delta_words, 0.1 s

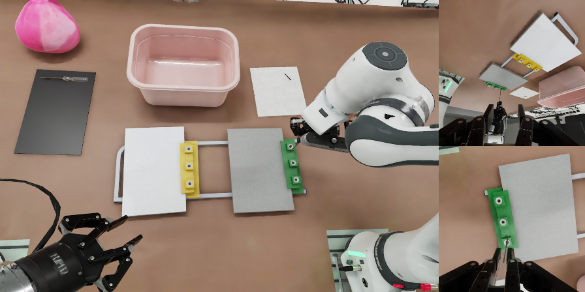R 306 715 322, -2 100 0, -99 -2 13, 10. L -108 542 51, 56 67 49, -65 0 76, 38. Camera 859, 9 92 37, 99 -10 0

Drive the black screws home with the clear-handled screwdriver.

R right 1 up 7 away 16 tipaway 1 ccw 18 tipright 1 close 10 L right 0 open 1
